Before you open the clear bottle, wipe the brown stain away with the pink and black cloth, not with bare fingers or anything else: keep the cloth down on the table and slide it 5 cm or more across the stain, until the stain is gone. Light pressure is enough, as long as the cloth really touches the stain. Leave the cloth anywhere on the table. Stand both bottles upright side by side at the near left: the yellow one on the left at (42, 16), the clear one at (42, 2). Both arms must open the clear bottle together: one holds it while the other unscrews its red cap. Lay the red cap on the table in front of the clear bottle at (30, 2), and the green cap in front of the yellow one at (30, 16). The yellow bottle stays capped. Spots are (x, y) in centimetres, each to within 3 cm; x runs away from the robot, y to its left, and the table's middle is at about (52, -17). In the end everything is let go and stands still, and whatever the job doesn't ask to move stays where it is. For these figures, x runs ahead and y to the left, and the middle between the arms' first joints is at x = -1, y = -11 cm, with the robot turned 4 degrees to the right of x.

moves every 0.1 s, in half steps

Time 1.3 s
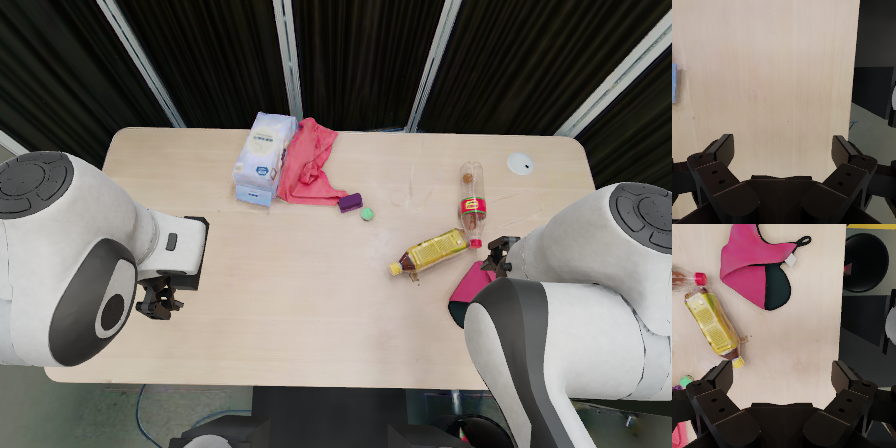C568 R568654276501600501496501400085e562570158 L442654284499600502496502400085e437570164

R495514510500496496500 L490498497500496500500
R493528520499492492500 L478496493500492500500
R483560545500486483500 L454492486500484500500
R479578562501480476500 L437488481500478500500
R471596575503476469500 L421486479498472501500
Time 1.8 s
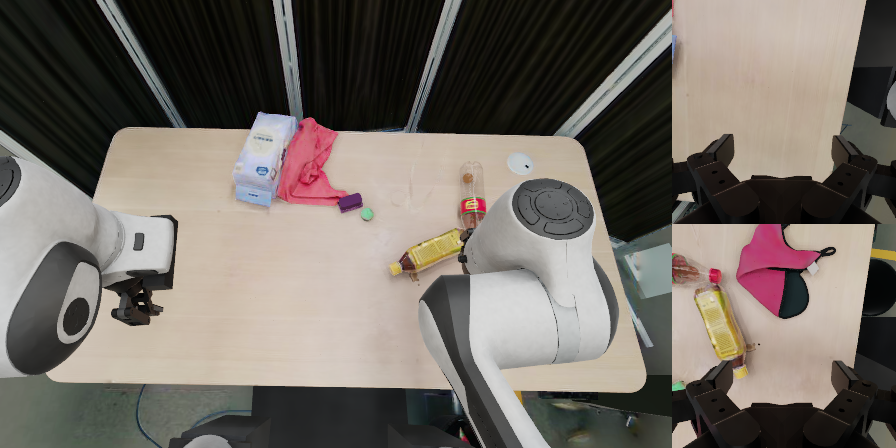C568 R563667286515599502510500401085e561566172 L432652281499600502511502401085e439571161

R470600578503476469500 L414484477498470501500
R471600582505476468500 L412482476497470499500
R474600583507474469500 L412482476499468498500
R478598581510476470500 L412482476500468500500
R483598577509478473500 L413484475498468501500
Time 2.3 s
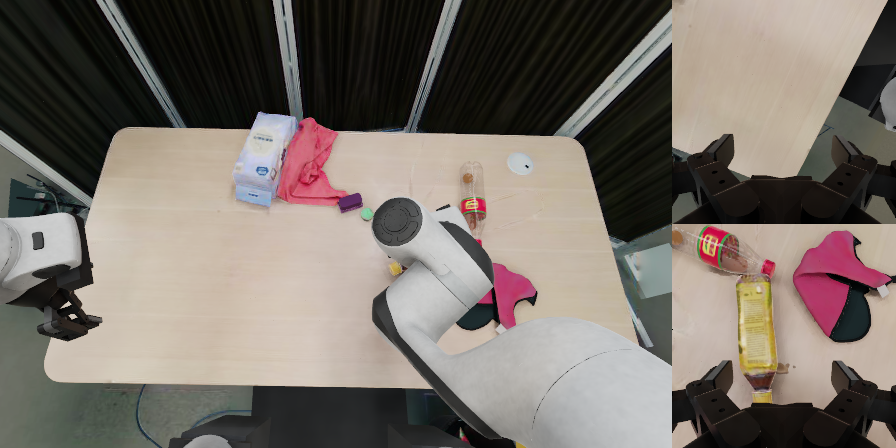C568 R556694305540591514534499406085e559564207 L408647275500600501540501408085e443572160

R498588563507484480500 L423484478498472501500
R509580550508490486500 L432486483497476499500
R517552528504494494500 L453492490500484500500
R513534517 L469494493498490501500
R507510508 L489496498
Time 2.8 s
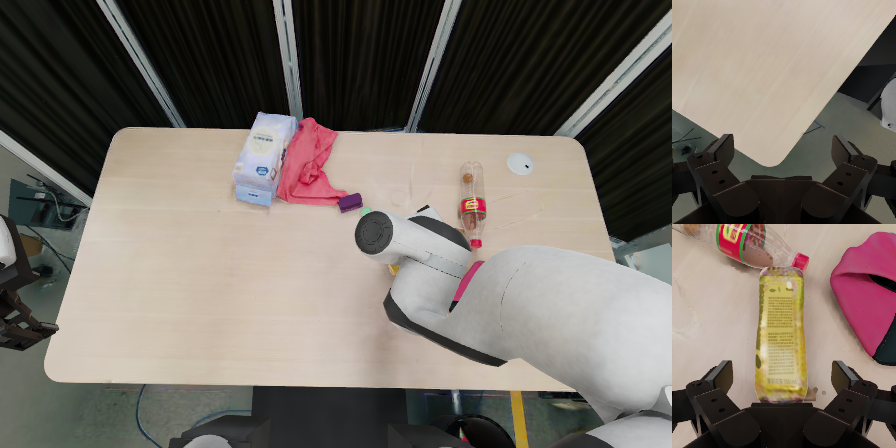C568 R558710314546587519540499408085e561570228 L395645271500600500555500417085e445571162

R501502504 L496498500
hold
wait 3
R505514502
R511526506
R524552512
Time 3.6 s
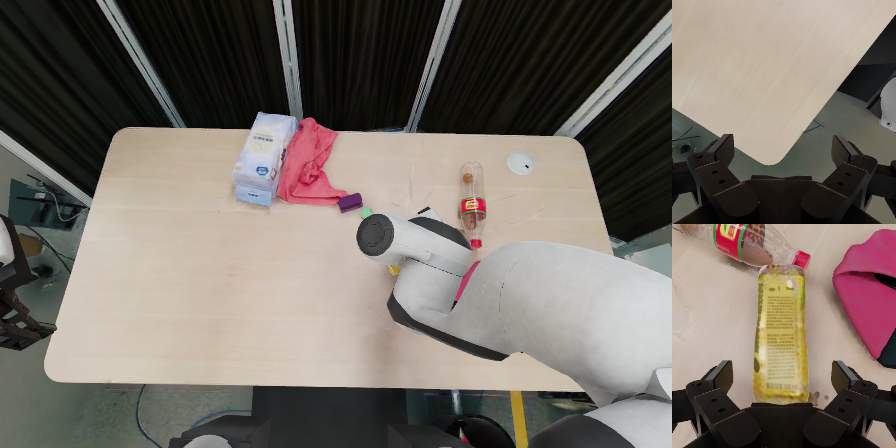C568 R559713315546587519540499408085e562572232 L395645271500600500555500417085e445571162

R532566516500502500500
R529562515
R523546515
R513518512
R508510505
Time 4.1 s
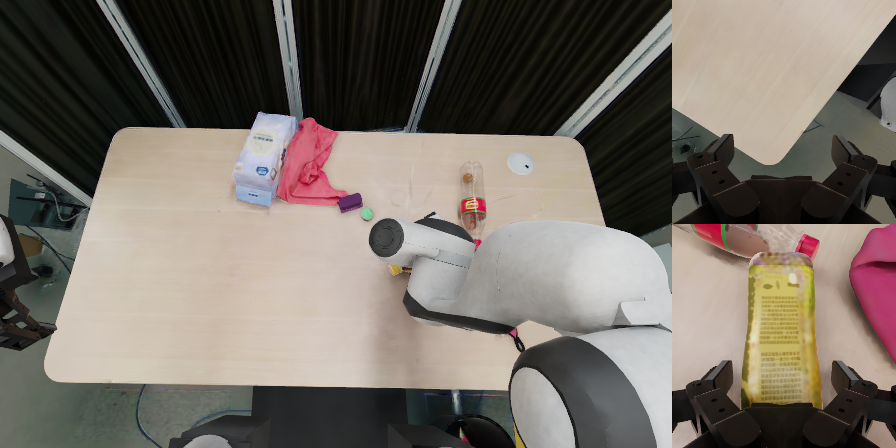C568 R565725317546587519539499408085e565579242 L395645271500600500555500417085e445571162

R501504502503500501460
R501502502502500499460
R502502499500500500460
R502502499500500500460
R502502499500500500460
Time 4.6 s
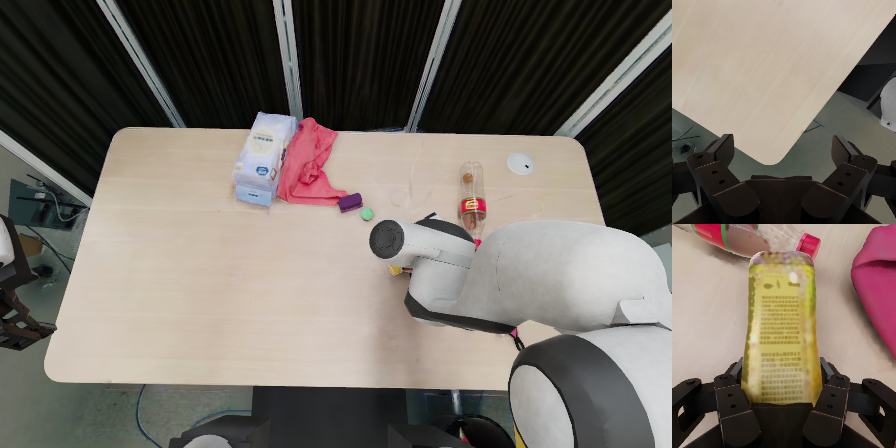C568 R565726317546587520540500408056e565579242 L395645271500600500555500417085e445571162

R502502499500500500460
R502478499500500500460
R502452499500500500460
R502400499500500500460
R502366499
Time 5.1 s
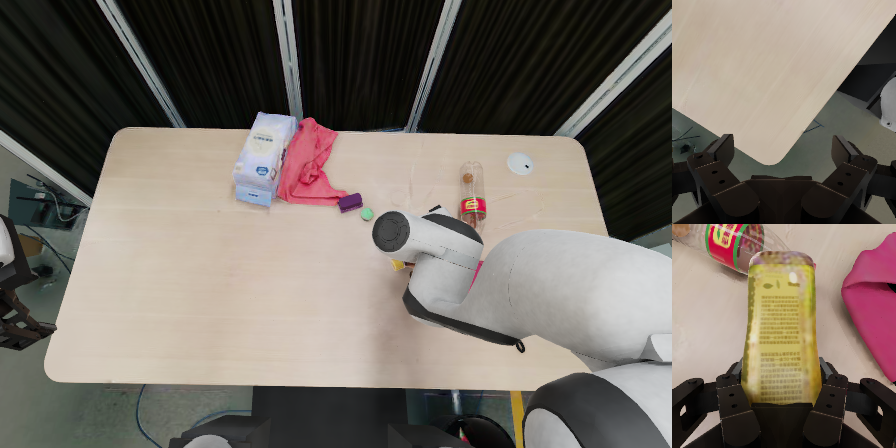C568 R565713318546587520540501408054e564574234 L395645271500600500555500417085e445571162

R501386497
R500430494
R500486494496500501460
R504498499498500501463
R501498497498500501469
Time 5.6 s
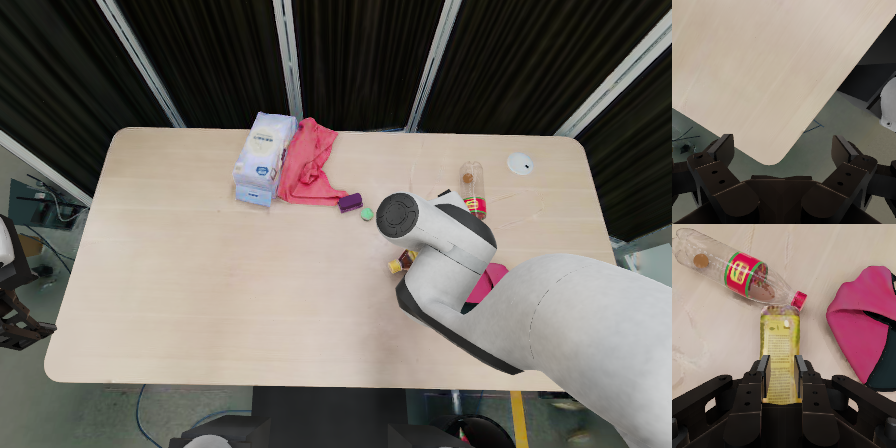C568 R566700318546587520540500408018e562568222 L395645271500600500555500417085e445571162

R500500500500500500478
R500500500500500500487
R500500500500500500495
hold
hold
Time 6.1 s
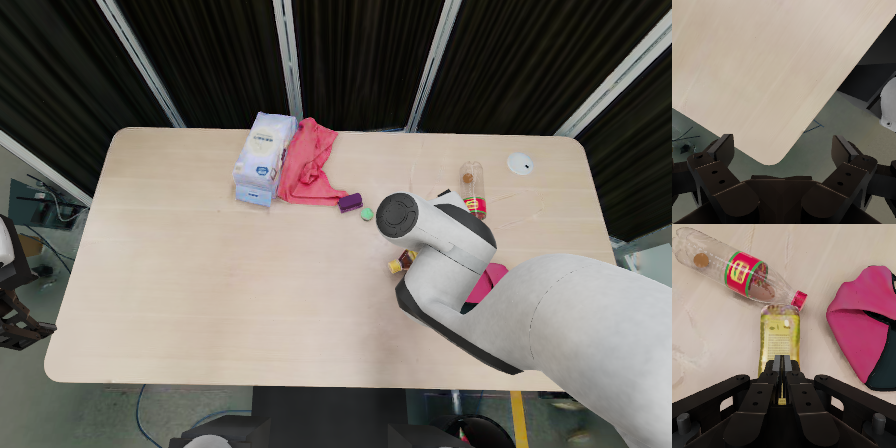C568 R565700318546587520540500408001e562568222 L395645271500600500555500417085e445571162

R497504499500500500519
R497506499500500500519
R492514497500500500538
R490518495500500500530
R483522496500500500540
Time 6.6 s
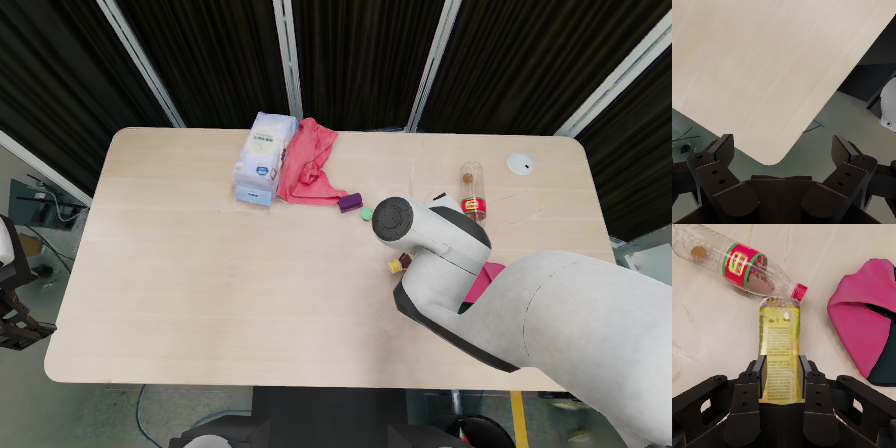C568 R563703317546587520540500408032e562568224 L395645271500600500555500417085e445571162

R483524496500500500534
R484524498500500500540
R484524498500500500538
R487520499500500500533
R486520497500500500524
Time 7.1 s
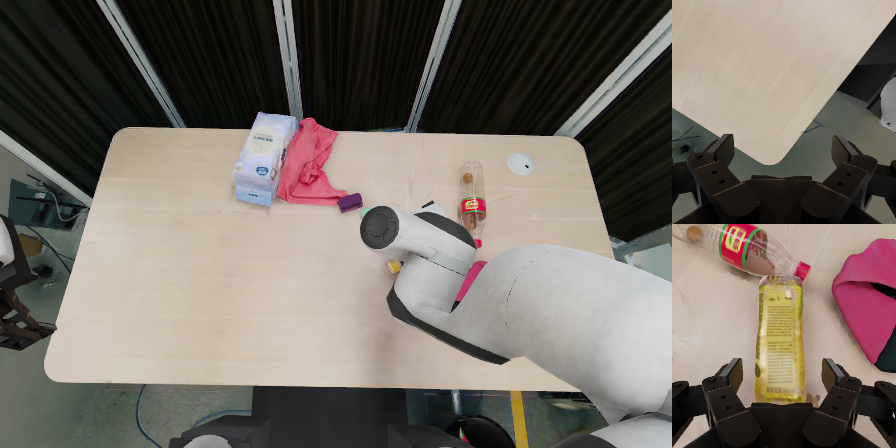C568 R559709315546587519540499408073e562570228 L395645271500600500555500417085e445571162

R493514498502500499516
R494508500502500499508
hold
hold
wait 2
R505514502
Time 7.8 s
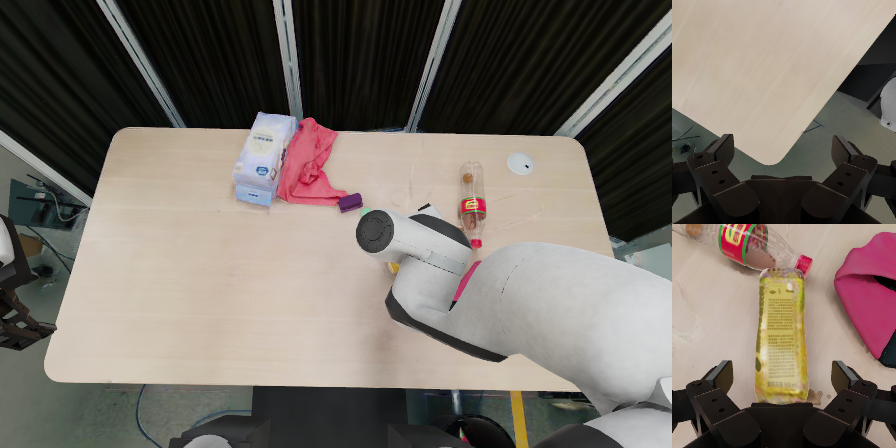C568 R558710315546587520540500408085e562572230 L395645271500600500555500417085e445571162

R510526505
R521550511
R528564517
R528560517
R523546515
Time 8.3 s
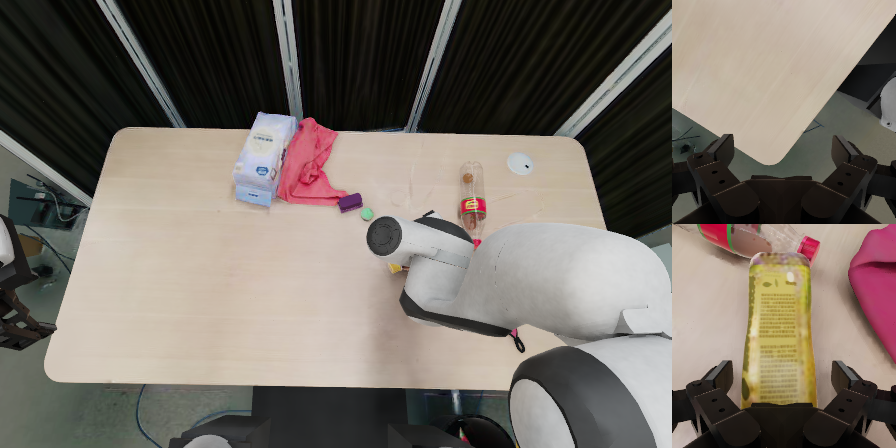C568 R564724318546587519539499408085e564578240 L395645271500600500555500417085e445571162

R512518508
R506508504
R501502502500500500460
R501502502500500500460
R503502501500500500460
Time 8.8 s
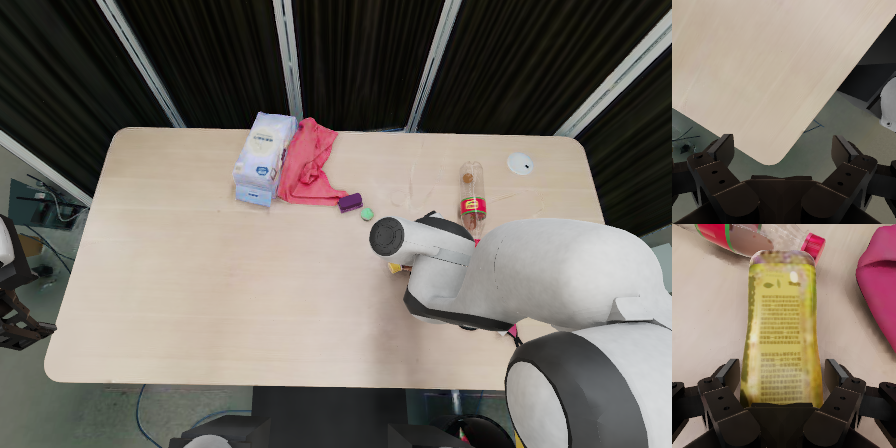C568 R565726319546587519539500408069e565579243 L395645271500600500555500417085e445571162

R502500499500500500460
R501500502500500500460
R500500500500500500460
R500500500500500500460
R500500500500500500460
